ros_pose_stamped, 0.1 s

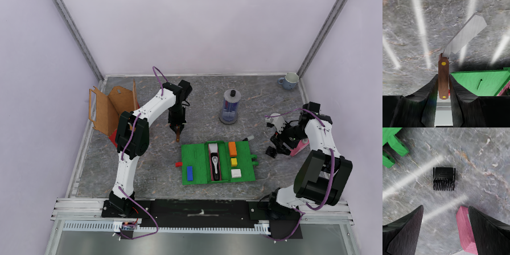R 257 -357 94, 22 35 -91, 83 -56 -1, 65. L 342 98 70, -2 0 -100, 0 -100 0, 14. Camera -153 -5 970, 50 4 -87, 2 -100 -4
right_pose: {position: {x: 0.2575, y: -0.3573, z: 0.0939}, orientation: {x: -0.862, y: -0.460, z: -0.185, w: 0.105}}
right_gripper: {position: 0.0651}
left_pose: {position: {x: 0.3422, y: 0.0980, z: 0.0696}, orientation: {x: 1.000, y: -0.001, z: -0.009, w: 0.002}}
left_gripper: {position: 0.0140}

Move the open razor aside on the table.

right_gripper: {position: 0.0663}
left_pose: {position: {x: 0.3534, y: 0.0866, z: 0.0653}, orientation: {x: 0.990, y: 0.136, z: 0.004, w: -0.028}}
left_gripper: {position: 0.0000}
